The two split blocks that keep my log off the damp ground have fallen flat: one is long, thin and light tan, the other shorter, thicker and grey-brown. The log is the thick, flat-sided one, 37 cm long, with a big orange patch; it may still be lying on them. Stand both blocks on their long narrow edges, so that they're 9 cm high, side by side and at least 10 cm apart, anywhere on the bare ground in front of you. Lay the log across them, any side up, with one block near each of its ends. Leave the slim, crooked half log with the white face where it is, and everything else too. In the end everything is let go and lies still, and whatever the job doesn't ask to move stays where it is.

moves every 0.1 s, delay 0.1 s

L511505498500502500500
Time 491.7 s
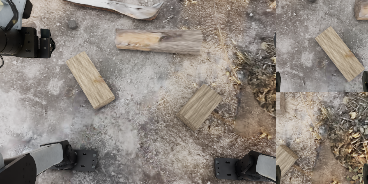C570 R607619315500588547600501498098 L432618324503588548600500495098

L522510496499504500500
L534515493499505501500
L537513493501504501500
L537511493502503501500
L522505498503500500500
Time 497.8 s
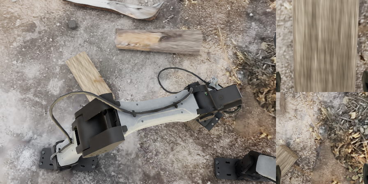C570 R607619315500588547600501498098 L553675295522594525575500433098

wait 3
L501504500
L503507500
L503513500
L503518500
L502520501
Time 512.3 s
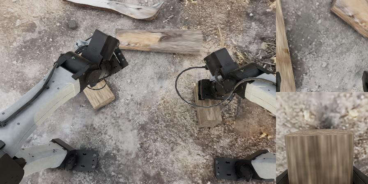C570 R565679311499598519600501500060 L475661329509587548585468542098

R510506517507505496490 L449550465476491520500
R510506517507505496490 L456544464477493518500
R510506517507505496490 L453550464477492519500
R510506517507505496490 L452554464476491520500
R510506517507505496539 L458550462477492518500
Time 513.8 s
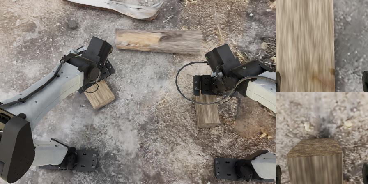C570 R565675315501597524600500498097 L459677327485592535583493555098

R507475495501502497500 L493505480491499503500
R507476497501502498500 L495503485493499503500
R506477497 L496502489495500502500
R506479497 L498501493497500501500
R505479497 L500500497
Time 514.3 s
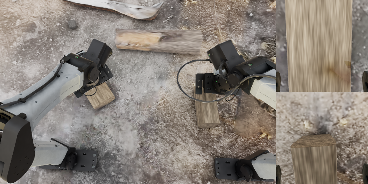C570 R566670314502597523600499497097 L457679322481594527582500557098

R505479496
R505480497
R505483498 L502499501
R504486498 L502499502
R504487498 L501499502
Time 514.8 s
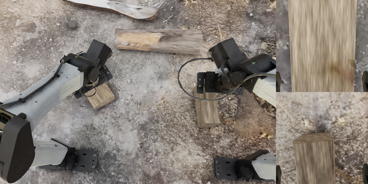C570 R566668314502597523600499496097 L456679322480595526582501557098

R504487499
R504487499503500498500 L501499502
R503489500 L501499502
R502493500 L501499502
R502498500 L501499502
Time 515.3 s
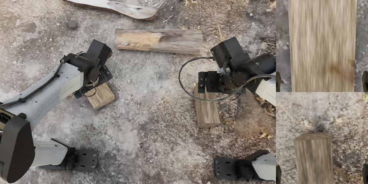C570 R567665313503597525600498496097 L456679322480595526582501557098

L501499501
hold
hold
hold
L500503502
L498507503
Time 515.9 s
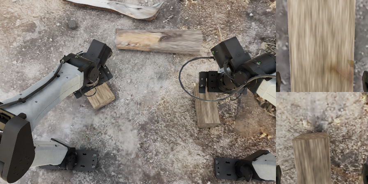C570 R567664313504597525600497496097 L456679322481594527582501557098

L498513502
L498520500
L498525498
L499526499
L499525500
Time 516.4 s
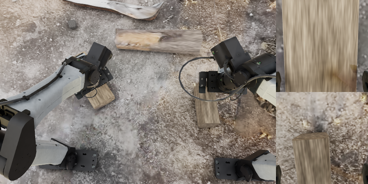C570 R567664313504597525600497496097 L456683322481594527582500557098

L500524502
L500522502
L499520501
L499514500
L499510500
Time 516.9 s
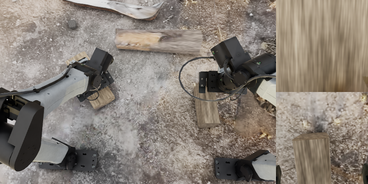C570 R567664313504597525600497496097 L456690322481594528582500557098

L499507499499500500460
L498507498498500500460
L499506498498501500460
L499506498498501500460
L499506498498501500460
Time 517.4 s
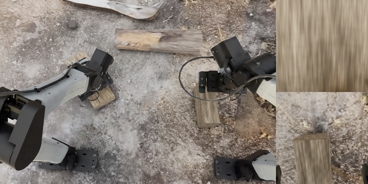C570 R567664313504597525600497496097 L456691323481594528582499557090

L499506498
L499506498
L503494496
L508482494
L517471490499503497490
L525460488501506493490
L524461491503505493490
R488497498499500505479 L526460496508507488490
R476493498499500509479 L527460503512509484490
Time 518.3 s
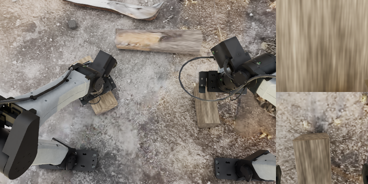C570 R567664313503597525600497496093 L461688316486597522586501552090

R462489497499500514488 L528460505514510482490
R453484499500501517500 L529464503514512482490
R450481500501501519500 L530469503513512484490
R450480501501502519500 L531470504514512483490
R449481500500502520500 L533468507515512482490
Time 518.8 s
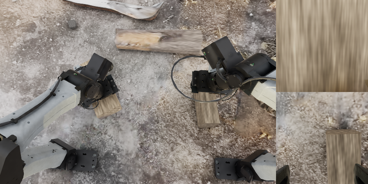C570 R554661312489596525599512498077 L467682311506597525589484543090

R449480501500502520500 L533465509516512481490
R448480501500502520500 L535464511517513481490
R447479501501502521500 L537463511517513480490
R447478502501502521500 L537462510518513479490
R447477502501502521500 L538461510518513478490
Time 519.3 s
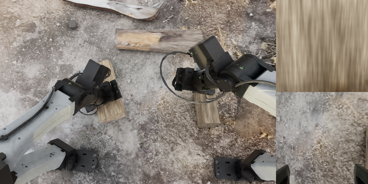C570 R537657312470592526595531497077 L474680307524594525589468532090

R446475503501502522500 L539459510518514478490
R445475503501501522500 L540457511519514478490
R447478504501501522500 L541456512519514477490
R451482506501501521500 L540455512519514477490
R456484507502501519500 L538455513519512478490
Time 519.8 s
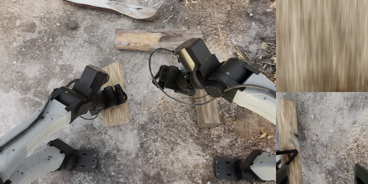C570 R520653311452584527586551496077 L481679303541588524586454521090

R462487507502501517500 L536455513519511479490
R471490505501500513500 L532455514519510481490
R477495504501500511500 L530455515518509482490
R482500504500500509500 L529455516518509483490
R484503503500500508500 L528455516518508483490
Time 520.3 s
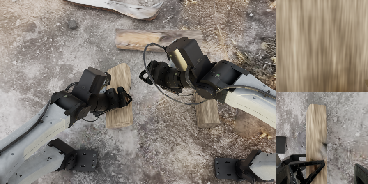C570 R510650314441575529578563496077 L485678301551583523582445515090

R484503503500499507500 L527455515518508484490
R485502502501499507500 L527456515518508484490
R485501502501499507500 L527455515518508484490
R485501502501499507500 L527455515518508484490
R487500502501499506500 L525455515518507485490
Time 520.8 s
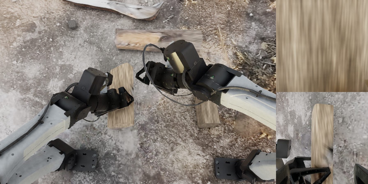C570 R507653315437572529574567495077 L487677301555580522580441512090

R490499501501499505500 L524456515518507485490
R492497500500498504500 L523456515518506486490
R493497500500498503500 L523456516517506486490
R493497499500498503500 L522456516517506487490
R494497500 L521459517516505488490
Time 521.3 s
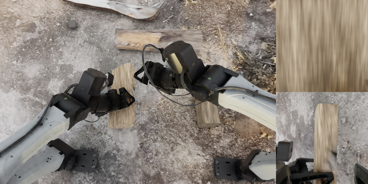C570 R505653315435570529573569495077 L489675300558578523578438509090

R495496500 L517465516514504490490
R496497500 L513473515511502492490
R498498500 L509480513508501495490
L505488509505500497490
L502494505503499499490
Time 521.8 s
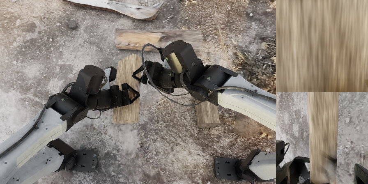C570 R504653315433569529571570496077 L493667304567569528572431499090

L500499502
L499502501
L498502501
L498502501
L498502501
L498502500
L498502500
L498502500
L499502500
hold
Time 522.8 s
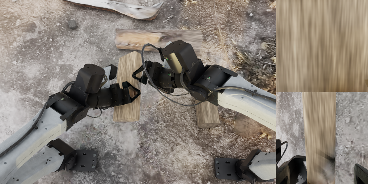C570 R504653315433569529571570496077 L494666305567568530572430498090

hold
hold
hold
R492507504
R484515507
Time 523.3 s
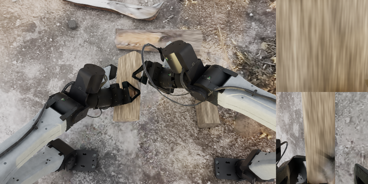C570 R504653315433569529571570496077 L494666305567568530572430498090

R477521510
R475521511
R478513512503501502500
R481506512504501503500
R486501507503500502500
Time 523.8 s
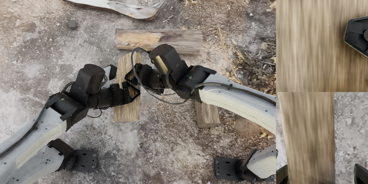C570 R497662318434570527572569495077 L494666305567568530572430499090

R490499503
R493498500502499501460
R495498500502499501460
R497499500501499501460
R498500501501500500460
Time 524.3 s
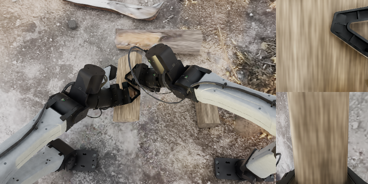C570 R495662319433569528571570496046 L494666304567568530572430499090

R498500501501500500460
R498500501501500500460
hold
hold
L500499500500501500514
L500499500500501500509
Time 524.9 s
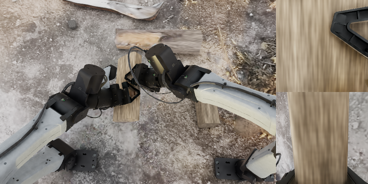C570 R494662319433569528571570496046 L493666305566568530572431499090

L490489494500501499508
R498496497 L479480489
R499495497 L481481488
R505500499499499496490 L479478485
R509503500499500490490 L477477481496503502500
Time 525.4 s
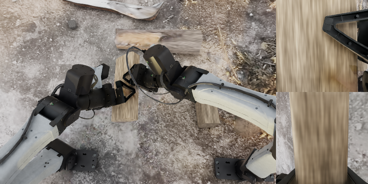C570 R493662319433568529571571497046 L489661304568566534570429497098

R510504501499501490490 L481481483495503502500
R511505502500502486490 L480494488494506505500
R509495503502501485490 L476523490487509511500
R504482507504501485490 L466535497484511516500
R502476511506501487490 L463531499486515517500
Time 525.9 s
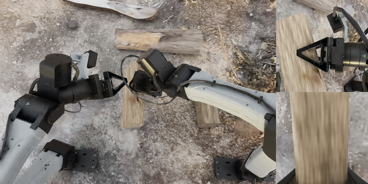C570 R498672316452584523586551495046 L483645309571557541568429482098

R504479511505502489490 L469525493487516514500
R509487508504502487490 L471521490488518513500
R513493506502503484490 L471521489488519512500
R512492505502503485490 L474522488486517510500
R513491505502503484490 L475522489486518510500
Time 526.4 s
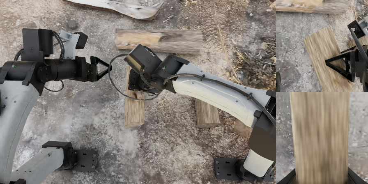C570 R499671317469592523595532497046 L470644322566565537575444465098

R515490505503503482490 L478520490486520510500
R514489506503503485490 L483520487484516508500
R516492505503503482490 L488522490485517508500
R520494504502503479490 L491524491485518509500
R520505504503503481490 L495526502486519511500
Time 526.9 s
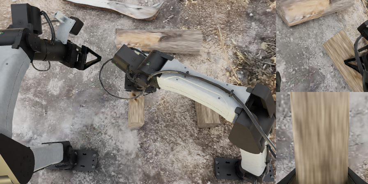C570 R500673317488597523599512498046 L463642333563571532573460445098

R521517503502503485490 L498530507486519513500
R522516502502504490490 L507534505486518513500
R520514503502504493490 L514536504485518513500
R516507505503504495490 L512536494483513511500
R514504507503504496490 L510537496483512511500
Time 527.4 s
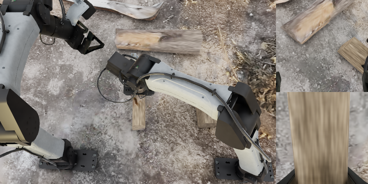C570 R501680316500597522600500499046 L466643349559576528562479425098

R514503507503504497490 L510539498483512512500
R515504508503504497490 L509538498483511512500
R515505508503504496490 L512542497483511513500
R514504508502504496490 L512545496483512514500
R514504507502504496490 L509543493483510513500
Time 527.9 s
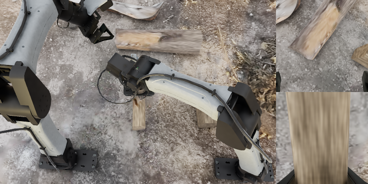C570 R501680316500597523600500500046 L474646361555579526550493414098

R514504508502505496540 L511547492483511514500
R514504507502505496540 L513550491483512516500
R513503505502504496540 L509548488482510515500
R513502502500503496514 L513553485482511516500
R510500500499502497510 L513556483482511517500
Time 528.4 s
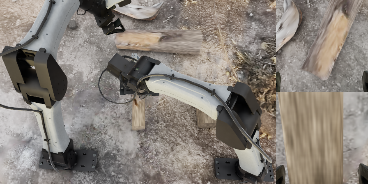C570 R503681318502597526600499498091 L485649372551582527536508407098

R507498498 L508553481482509516500
R505485495 L512557479483510517500
R503472493 L513560478484511518500
R500467494 L510558478484510518500
R496459494 L513560479484510519500
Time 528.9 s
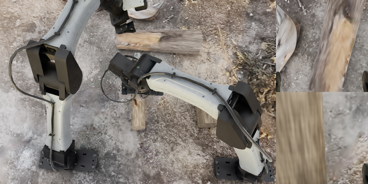C570 R506680317506597524600495496097 L495654376547584527521518404098

R498455493 L513562480485511520500
R499457493 L508560478485509519500
R514467491 L501560473483507518500
R530478489 L494557471481505518500
R542483489501499501500 L492553475482504517500
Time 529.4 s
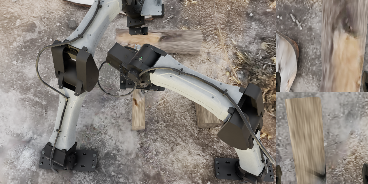C570 R507668317505597524600496495097 L510662379542586528503529404098

R531484495502498503500 L489552473482502516500
R528485500503498505500 L484553467479500515500
R527487501504497505500 L481551465477499514500
R534490498503497503500 L479549466478498513500
R526488500503497504500 L478548467478498513500
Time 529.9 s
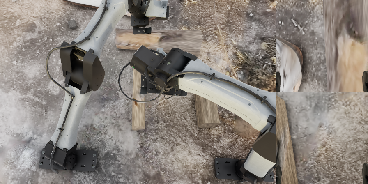C570 R524665312507597524600494493097 L513663381541586530498533406098

R525487501504496504500 L478549467478498513500
R528489500503496504500 L479545468478498513500
R536490498503496503500 L480544468478498512500
R527490499503496503500 L482538469480498510500
R526489499503496503500 L485521472485499508500
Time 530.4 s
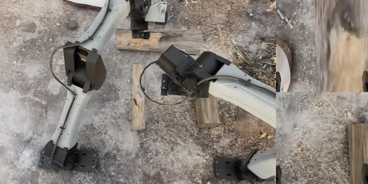C570 R540663311507596525600495492097 L511671379535591523496526403098

R527491499502495503500 L489505477490499505500
R535492497502495503500 L493497483493499503500
R528492498502496503500 L494496486494499502500
R526491497502495504500 L496495490496500501500
R526493497501494504500 L498493495
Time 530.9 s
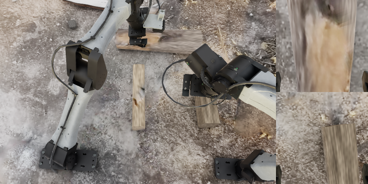C570 R555660309507596528599495491097 L507677373528595513495515401098

R533494495501494503500 L500493499
R525494496501494503500 L501494500
R524493496501493504500 L502495501
R526494496500493503500 L502495501
R533495495500494503500 L502495501
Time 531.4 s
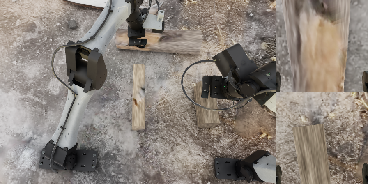C570 R570658307506595530599496491097 L507676372528595512495514401098

R525495495500493503500 L501495501
R524495494500492503500 L501495501
R526496494500492503500 L501496501
R530496494500492503500 L501498501
R524496495501492503500
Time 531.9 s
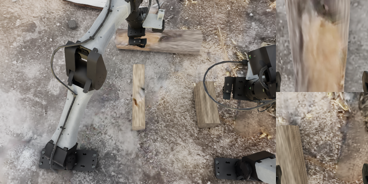C570 R586657305507595530599497488097 L507675372528595513495515401098

R517496496501490503500 L501502500
R513496497501490504500 L501503500
R511497497501491504500 L501503499
R509496498501492504500 L501503500
R504497499501492503500 L500503500
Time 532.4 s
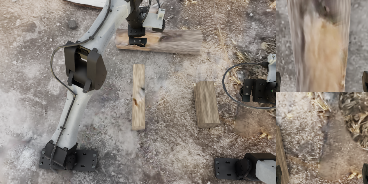C570 R598656303507595530599497489097 L507674373529595513495515401098

R501497500501492503500 L500503500
R500496501502493504500 L500503500
R500496501502493504500 L500503500
R500495502503494504500 L500503500
R499495502503494504500 L500503500
